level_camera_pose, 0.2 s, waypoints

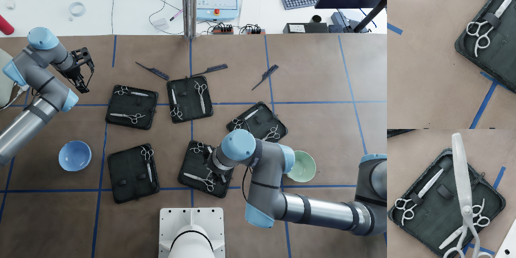R 66 864 106, -18 98 -10, 40 -2 -91, 56. L -479 930 492, 0 100 0, 46 0 -89, 72. Camera 1041, 1 96 29, 100 -1 0
R516716276482598490540498409056 L380732373500600500546500411072

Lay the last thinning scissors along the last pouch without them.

R512713275482598488547497412046
